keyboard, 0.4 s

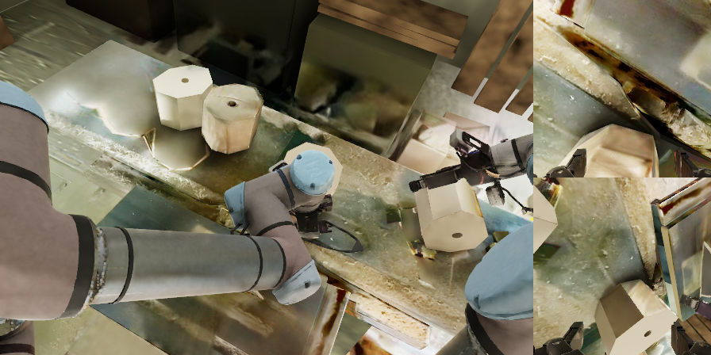R 434 661 529, -65 73 18, -67 -45 -60, 88. L 156 757 486, 9 94 33, -99 13 -9, 88. Camera 868, 8 78 61, 99 -11 0

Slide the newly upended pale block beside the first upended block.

R> d20 r3 s10 i5 q1 l2 L> d9 f6 s2 i4 q4 j3
